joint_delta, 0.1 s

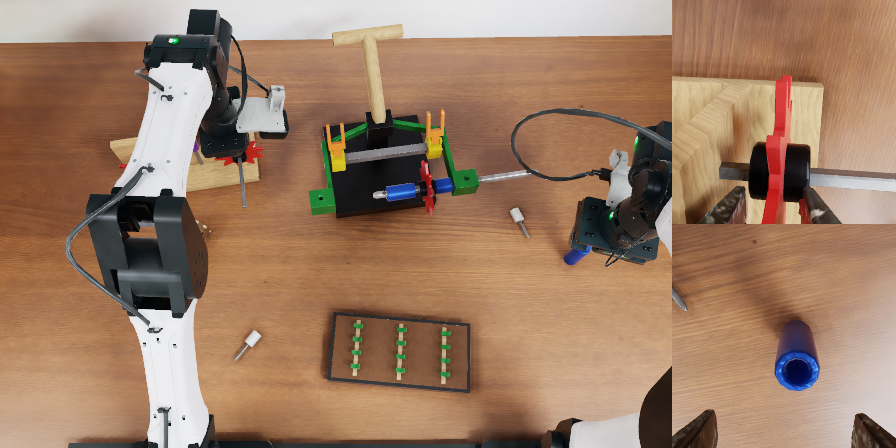R joints -15 94 68 -57 -2 1, 307 -321 102, 14 -1 -99, -26 -97 -3, 50. L joints -3 134 125 -75 3 78, 477 217 99, 9 -5 -99, -98 -16 -8, 20. Camera 25 41 881, 37 2 -93, 0 -100 -2

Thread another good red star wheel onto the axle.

R499503506497513502499 L498489481511495497499
